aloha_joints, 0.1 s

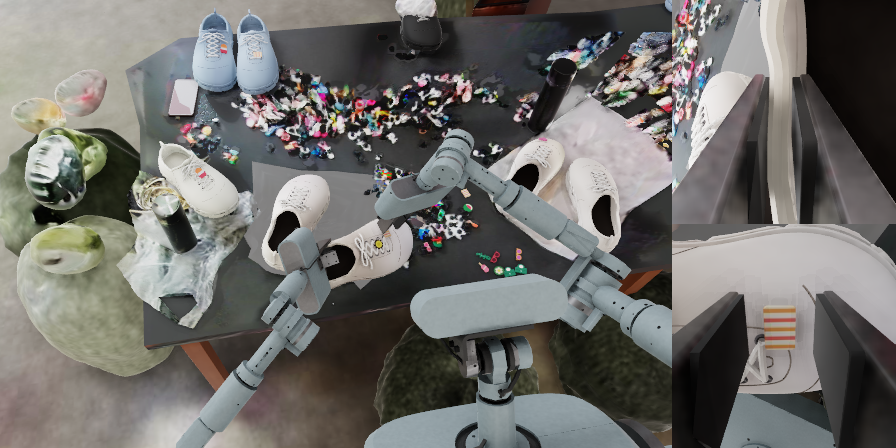R joints 6 98 -139 74 41 -94 -141, 595 -24 184, 7 31 -95, 31 -91 -27, 29. L joints -146 -83 138 -115 7 68 36, 582 124 143, 69 -38 -62, -71 -19 -67, 8. Camera 4 190 1244, 50 -8 -86, -16 -99 0
[-2.542, -1.455, 2.408, -2.011, 0.119, 1.193, 0.628, 0.09, 0.096, 1.717, -2.432, 1.291, 0.709, -1.649, -2.460, 0.33]

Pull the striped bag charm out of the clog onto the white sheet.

[-2.542, -1.455, 2.408, -2.011, 0.119, 1.193, 0.628, 0.00, 0.084, 1.716, -2.438, 1.288, 0.703, -1.635, -2.466, 0.33]
